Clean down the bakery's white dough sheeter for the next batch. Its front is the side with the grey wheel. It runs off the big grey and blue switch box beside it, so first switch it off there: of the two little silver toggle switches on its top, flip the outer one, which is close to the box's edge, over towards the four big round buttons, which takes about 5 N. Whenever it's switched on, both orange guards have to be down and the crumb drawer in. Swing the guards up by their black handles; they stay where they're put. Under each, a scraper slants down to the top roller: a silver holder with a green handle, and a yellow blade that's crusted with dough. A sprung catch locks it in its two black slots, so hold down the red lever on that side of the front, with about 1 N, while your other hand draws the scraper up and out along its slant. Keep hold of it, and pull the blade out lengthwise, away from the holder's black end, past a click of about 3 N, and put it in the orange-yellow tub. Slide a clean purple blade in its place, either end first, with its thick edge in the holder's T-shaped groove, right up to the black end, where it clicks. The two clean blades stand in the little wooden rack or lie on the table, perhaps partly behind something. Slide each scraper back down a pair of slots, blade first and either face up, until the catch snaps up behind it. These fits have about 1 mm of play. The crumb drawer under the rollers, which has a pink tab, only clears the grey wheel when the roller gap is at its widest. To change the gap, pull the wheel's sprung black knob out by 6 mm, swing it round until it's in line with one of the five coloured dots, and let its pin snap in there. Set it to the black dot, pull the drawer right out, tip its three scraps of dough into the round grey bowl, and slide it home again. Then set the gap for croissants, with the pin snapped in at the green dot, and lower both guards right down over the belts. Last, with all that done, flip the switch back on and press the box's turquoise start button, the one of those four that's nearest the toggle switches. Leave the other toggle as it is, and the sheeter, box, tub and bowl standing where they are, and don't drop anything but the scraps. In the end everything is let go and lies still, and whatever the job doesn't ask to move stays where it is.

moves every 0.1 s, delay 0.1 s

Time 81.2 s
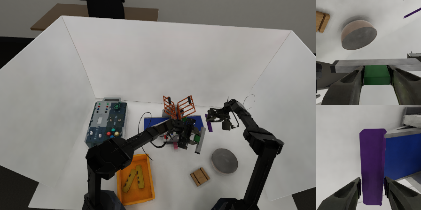C551 R584713391455589510411455494030 L558692347573568498527473592032

R463471498497510512490 L502535501475486499490
R466471496497510511490 L500515501488494499490
R476477490498507508490 L500502501495498499490
R485484485500503505490 L499501501497499500490
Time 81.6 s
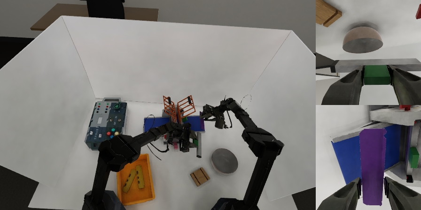C551 R573707390445583511417445505030 L559701347573568493516492598032

R492489482501502502490
R495491481
R495491488
R495492495
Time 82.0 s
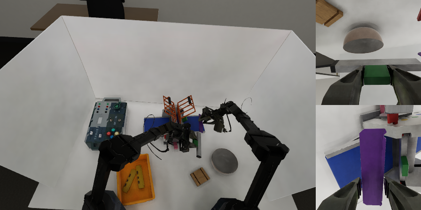C551 R572706384445583512418444508030 L558701347573568493516493598032

R495491499
R496492500
R497492501
R496492500
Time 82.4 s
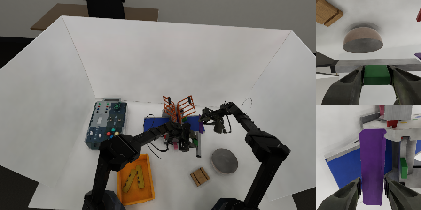C551 R572706383445582512418444508030 L558701347573567493516493599032

R497494500
R498496500
R499498500
hold
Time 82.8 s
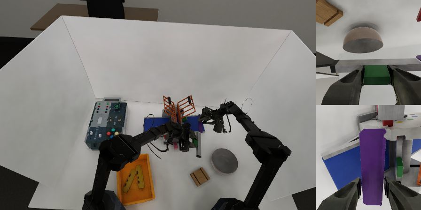C551 R571704384444582513418443507030 L558701347573567493516494599032

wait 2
R501500497501499500490
R501500495502499501490
R502500497
R503499499
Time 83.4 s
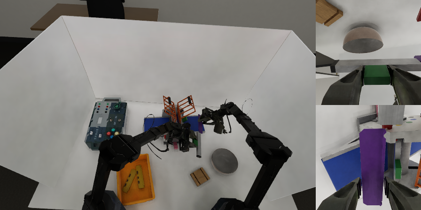C551 R570704382443581513418443504030 L558701347573567493516494599032

R503500501
R502500501
R503500501
R503500501
R503501500
R503500501
R502500501
R502500501
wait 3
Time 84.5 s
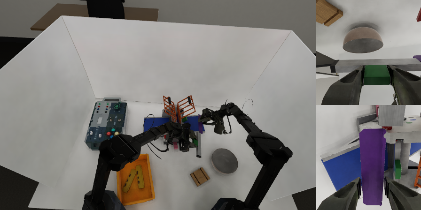C551 R571704382443581514418442505030 L558701347573567493516494599032

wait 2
R500500499499500499490
R500500498
R499500496
R499500495
R498501491
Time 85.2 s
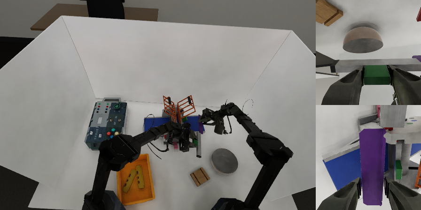C551 R571704381444582513418443505030 L558701347573567493516494599032

R498501489
R498501491
R498501495
R498501497
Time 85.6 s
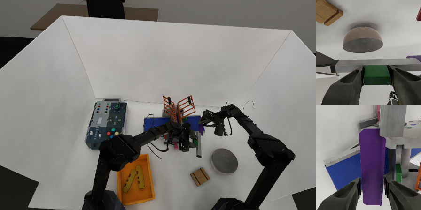C551 R571704379444582513418443505030 L558701347574567493516494599032

R498501498
R499501498
R499501498
R498500499
hold
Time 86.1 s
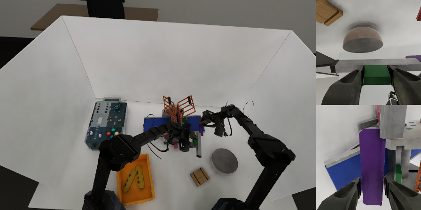C551 R571704379444582513418443505030 L558701347574567493516494599032

hold
R498501488
R498502476
R497502470
R496502469500501500490
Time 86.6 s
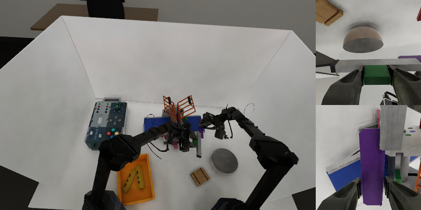C551 R570705372444582514418443505031 L558701347574567492516494599032

R497502479499501500514
R498502490499500500511
R497501497499499500508
R497502498
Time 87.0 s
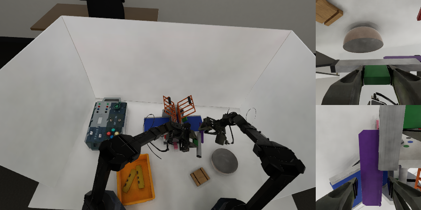C551 R570704368445582514418443506041 L558701347574567492516493598032

R498502499
R498502498
R506497509500501500500
R517492520500502501500
R516494533500501512500
R514499540500501522500
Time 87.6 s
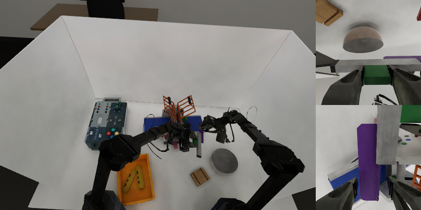C551 R571702372441579514420440505041 L558701347574567493516494599032

R507503541501500527460
R500504539502498528460
R495509528502499519474
R494514517501501509494
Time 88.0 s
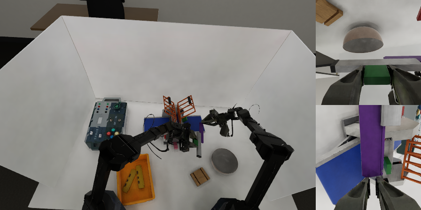C551 R572704384420558513442419501000 L558701347574567493516494599032

R497509505500502503500
R500505497
R499503483
R498503472
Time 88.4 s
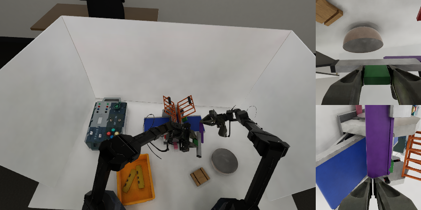C551 R571708382418556514444417502000 L558701347574567493516494599032

R499499467
R499499465
R500500467
R500501469
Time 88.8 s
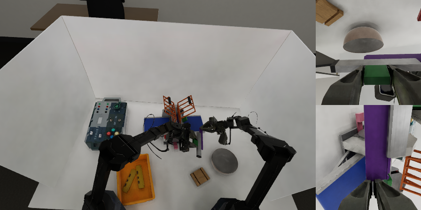C551 R569708371418556514444417501000 L558701347573567492516494599032

R500502475
R501502481
R500503484
R501503484
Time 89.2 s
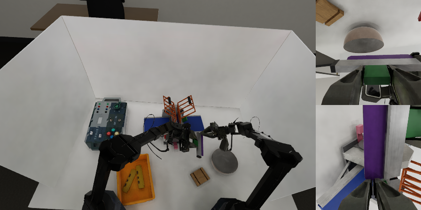C551 R568708364418556515444417501000 L558701347573567492516494599032

R501503489
R502502494
R501503495
R501503496
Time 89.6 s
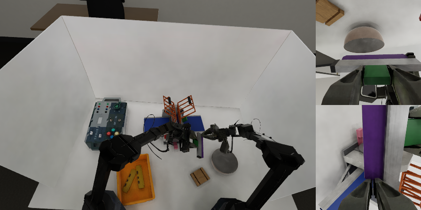C551 R569708362419556516444417501000 L559701347573567492516494598032

R501502501
R500501507
R501501512
R501501516 L499499502
R500501513 L501499498
R499501508 L504499495
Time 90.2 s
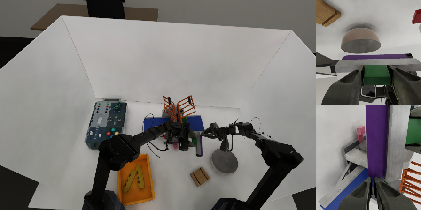C551 R569708364419556515443418502000 L557701349574567494514494599032

R499501505 L504500494
R499501505 L503500494
R499501505 L503500495
R499501505 L502500496
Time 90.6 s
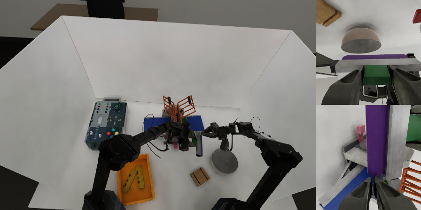C551 R569708365419556515443418502000 L558701348574567493515494599032

R499501504
R500500502
hold
hold
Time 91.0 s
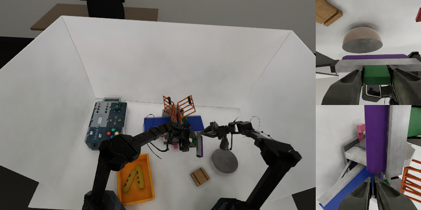C551 R569708366419556515444417502000 L558701347574567493515494599032

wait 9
R504486503501498499500
R508472506501497498500
R503482498507491486500 L472486506500495500490
R497498487513485474500 L445472512500491500490
R492508482517480467500 L426463512501489500490
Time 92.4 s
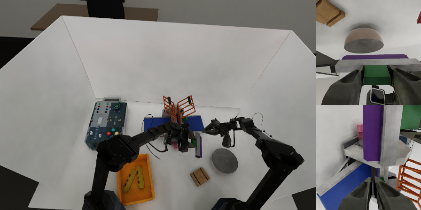C551 R571704366426567511432427493000 L552697347574567495513494599032

R490513478518478467500 L418465511501488501490
R494512479519476468500 L420474504499488503490
R497511480520474470500 L422481502498488504490
R497508481520472472500 L432490515497490505490
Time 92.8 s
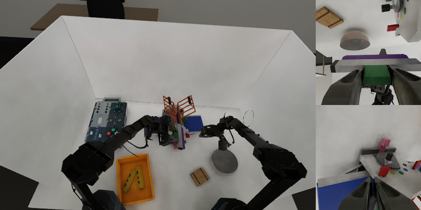C551 R567708359455589510416462461000 L524685352573568506498493600032

R496507482519470473500 L439498530496491505490
R495506483518467475540 L456506544495496506490
R494506484518465476540 L469508557495499506490
R494506485517465478531 L481514559495501506490
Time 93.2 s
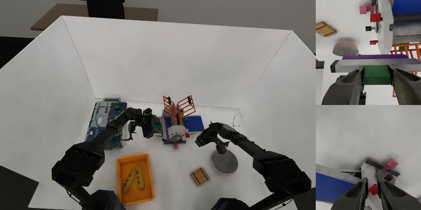C551 R564710354479596517431498428031 L508685365568573507493497600032

R492505486516463479511 L484517558496501505490
R492504488515462479500 L488523555497502505490
R491504489514462479500 L490527552497502505490
R491504490513461479500 L499526535497501503490
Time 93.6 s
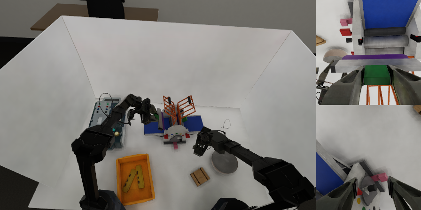C551 R560711350493596528469525408041 L505692384564577502497500600032

R491503492513461480500 L507523519
R490503494512460480500 L511518510
R489502496512460480500 L513516506
R490503498511460479500 L513513505
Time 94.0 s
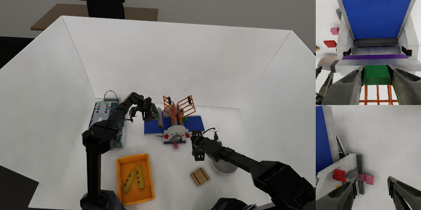C551 R556712349500592538512538408041 L507698388563578500497502600032

R490504500511460478500 L511511505
R490505502510461478500 L506507505
R490507502510461477500 L503503504
R490508504509461476500 L502501503
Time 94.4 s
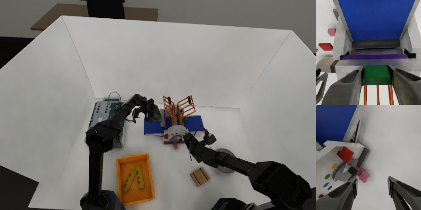C551 R551712350502586550558540429041 L510701389563578500498502600032

R489509505509461475500 L501501503
R487509507509461475500 L501500502
R486510508509461475500
R487513508509462475500
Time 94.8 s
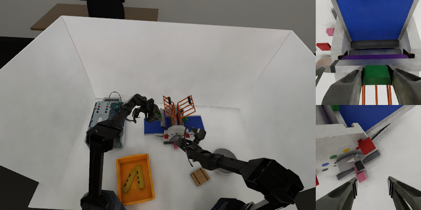C551 R547713353501580560591525466041 L510702389563578501497502600032

R488514509508463475500
R491518512505474483500
R494522514502486490500
R495522518501493496500
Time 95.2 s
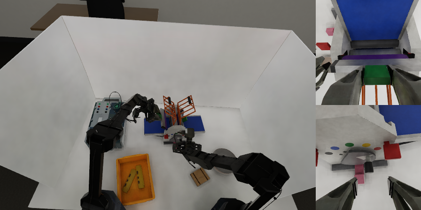C551 R542719356496575566600503502041 L510701389563578501497502600032

R497521520501496498500
R499514513501497498500
R501506507
R501501504
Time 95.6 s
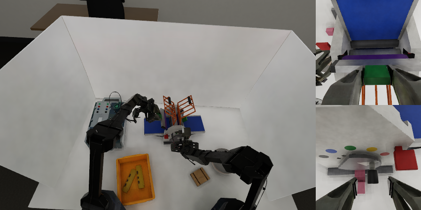C551 R541725361495575566600502506041 L510701389563578501497502600032

R501500503
R502499503
R502500502
R502499502
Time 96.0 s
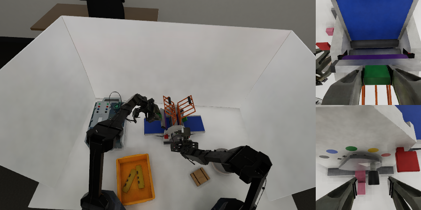C551 R541725361495575566600501506041 L510701389563578501497502600032

R501500502
hold
hold
hold
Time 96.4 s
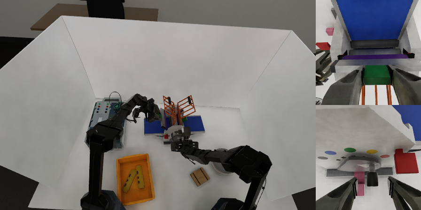C551 R541725362495575566600501507041 L510702389563578501497502600032

hold
L502503500
L504505500500499501490
L505506500
L505506501
L502505500
hold
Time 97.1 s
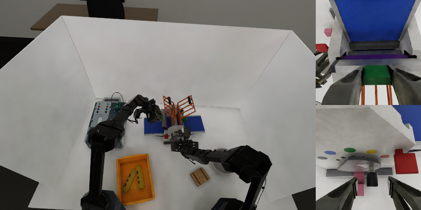C551 R541725362495575566600501507041 L512704389562578501496502600032

hold
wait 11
L502500500500499499490
L503501500
L504503500
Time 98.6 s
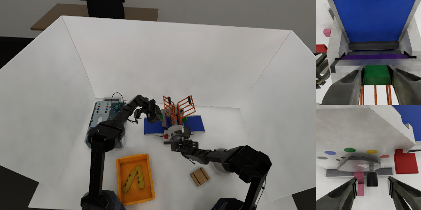C551 R541725362495575566600500507041 L512703390562578502495501600032

L506505498
L506507499
L506508499
L504505500
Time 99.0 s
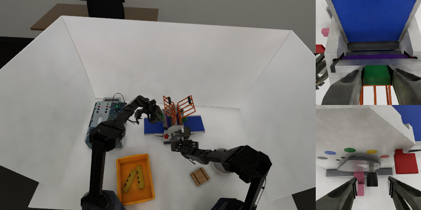C551 R541725362495575566600500507041 L513705390562578502495501600032

L502503500
hold
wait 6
L506504500
L511510500
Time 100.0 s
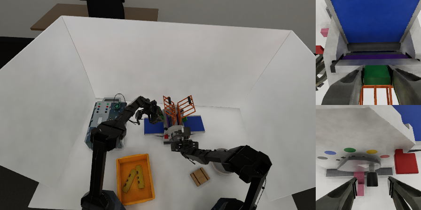C551 R541725362495575566600501507041 L514706390563578502495502600032

L514513500
L513513501
L510510501
L507506501
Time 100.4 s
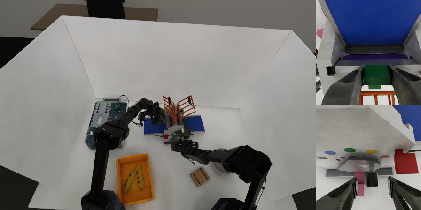C551 R541725362495575566600500507041 L518710390562578502495501600032

L505505501
L504505501
L502503501
L502503500
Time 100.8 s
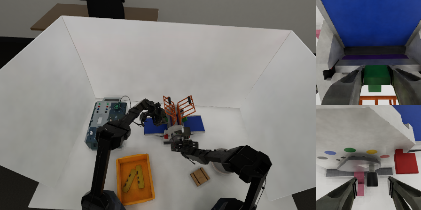C551 R541725362495575566600500507041 L520712390563578502495502600032

L501502500
L500501500
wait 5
R501499500500500500460 L500501500500500500534
R501499500500500500460 L500501500500500500534
R500499500500500500473 L500499500500500500528
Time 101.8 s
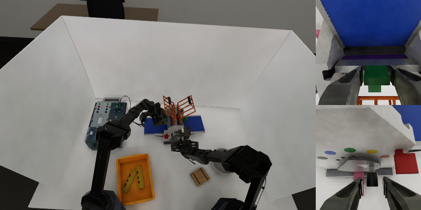C551 R541725362495575566600500507015 L520712391563578502495502600055

R501500500500500500485 L500500499500500500509
R500499500500500500485
R501500500500501500485
hold
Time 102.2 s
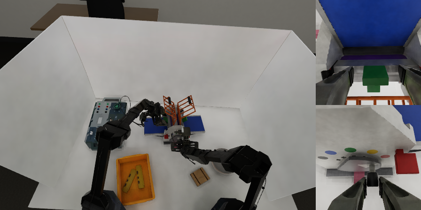C551 R541725362495575566600500507015 L520712391563578502494501600063

R501500494
R502501487
R502501488
R502501492
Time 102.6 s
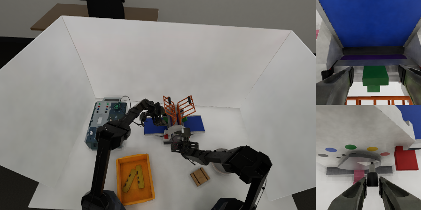C551 R541725360495575566600500507015 L520712391563578502494501600063

R501501495
R501501495
R501501495 L501501498
R501501495
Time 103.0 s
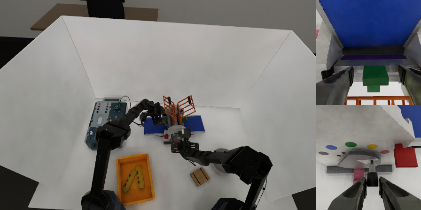C551 R541725360495574567600500507015 L520712391563578502494502600064

R502501496
R502501497
R501501496
R502501496
R502501496
R502501496
R501501497
R502501496
R498498497499499500490 L489490501501499498500
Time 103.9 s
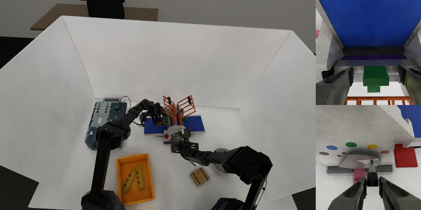C551 R541725360495574567600500507015 L520712391563578502494502600064

R494494497 L478482501501498496500
R491492497 L471473503502497494500
R489492495 L466468507503496493500
R488493494 L468466506504497493500
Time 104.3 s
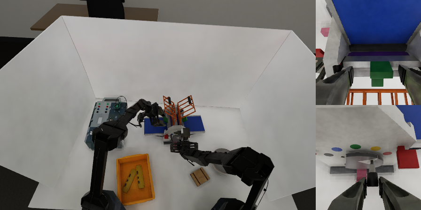C551 R540723360495575566600500507015 L516708388566575501495502600064

R485494492 L473467503504498494500
R483495492 L475458500513507502500
R482497490 L474451498522514509500
R480498489 L476448499528519515500
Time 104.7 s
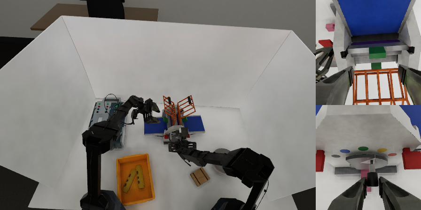C551 R537722359497575567600499505015 L507695387567574505504489599064

R478501487 L479452500528521518500
R478504488 L485454503528523519500
R477507488499497501490 L492452504528525520500
R477511488498497501490 L496449505528525520479
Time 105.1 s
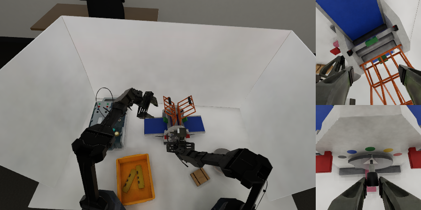C551 R534721359498574567600500504015 L502681386553584513538463585064

R478514488498497501490 L497446505527525520479
R482518489498497500490 L502447504526526521487
R486520489498497499490 L507448504526527522500
R490517490498497499490 L519458504523528523500
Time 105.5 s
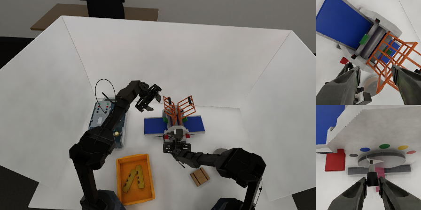C551 R530723359496573568600502504015 L504667385539589521569456558043

R494514490498497499490 L529467505521528523500
R496513493497498498490 L535485511517527523500
R496512495497498498490 L537499516514525524500
R497512494497498498521 L524508518510515516500
